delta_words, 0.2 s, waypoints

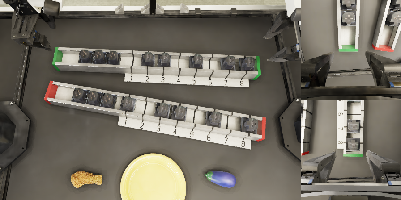R 311 523 322, -43 90 2, 4 0 100, 62. L -270 525 356, 17 99 -2, -5 -2 -100, 62. Camera 684, -1 95 32, 100 1 0

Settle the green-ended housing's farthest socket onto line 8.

done
